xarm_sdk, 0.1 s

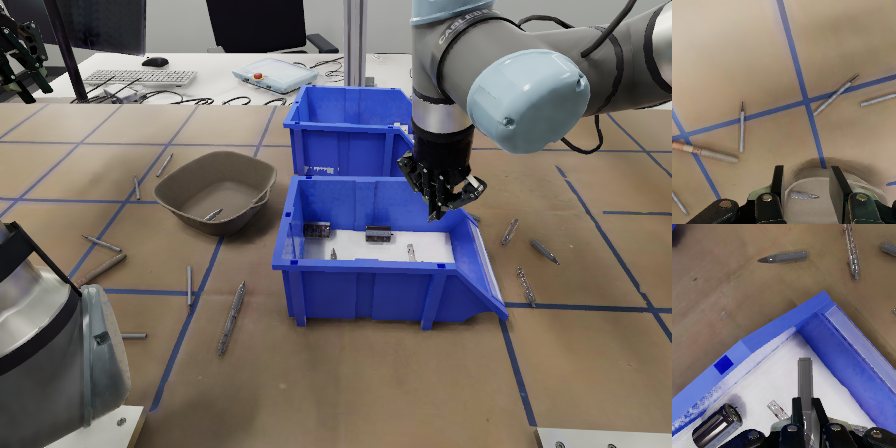R 394 -144 129, 16 -14 -98, -64 -77 0, 9. L 530 522 254, 0 -23 -97, 97 -26 6, 34. Camera -68 -18 508, 74 5 -67, 5 -100 -2
right.set_servo_cartesian([393.8, -144.5, 128.6, 179.9, -12.0, -40.0])
right.set_gripper_position(91)
left.set_servo_cartesian([530.2, 522.1, 254.1, 176.7, 12.7, 74.4])
left.set_gripper_position(328)

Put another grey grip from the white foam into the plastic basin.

right.set_servo_cartesian([392.2, -143.5, 154.6, 179.9, -12.1, -39.9])
right.set_gripper_position(0)
left.set_servo_cartesian([530.2, 522.1, 254.1, 176.7, 12.8, 74.4])
left.set_gripper_position(325)
